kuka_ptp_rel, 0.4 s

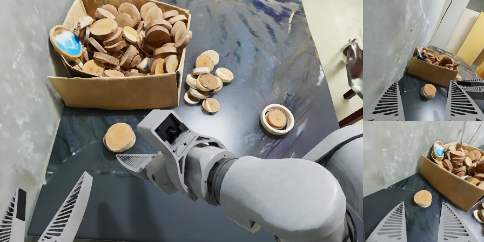R joints -10 -42 -75 -132 105 -44 -55, 455 115 146, 48 51 -71, 74 -67 2, 86. L joints 140 -17 -10 -167 -18 30 -12, 363 252 188, 94 -2 -34, 9 -94 32, 119. Camera 288 65 592, 43 -8 -90, -7 -100 6

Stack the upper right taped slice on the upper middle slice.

END
